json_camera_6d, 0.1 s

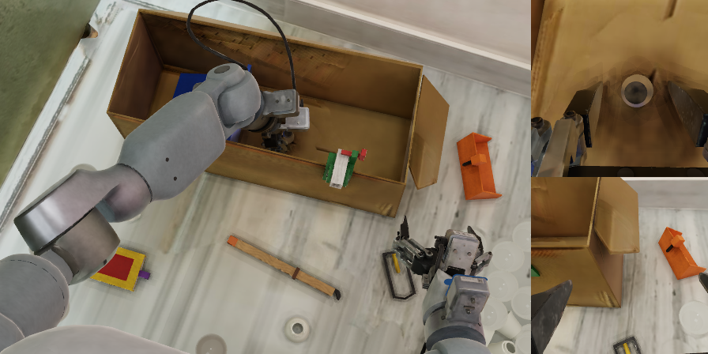R 274 72 1000, 12 -59 80, 99 16 -3, 101. L 47 -86 1277, 35 15 93, 2 99 -16, 54. Camera 1211, 0 -30 -95
{"right": {"position": [0.274, 0.072, 1.000], "rotation": [0.108, -0.791, -0.603, 0.987, 0.157, -0.029], "gripper": 0.101}, "left": {"position": [0.047, -0.086, 1.277], "rotation": [0.938, -0.074, -0.340, 0.019, 0.987, -0.162], "gripper": 0.054}}

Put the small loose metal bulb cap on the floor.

{"right": {"position": [0.274, 0.072, 1.000], "rotation": [0.108, -0.791, -0.603, 0.987, 0.157, -0.029], "gripper": 0.101}, "left": {"position": [0.045, -0.085, 1.279], "rotation": [0.939, -0.076, -0.335, 0.022, 0.986, -0.163], "gripper": 0.054}}
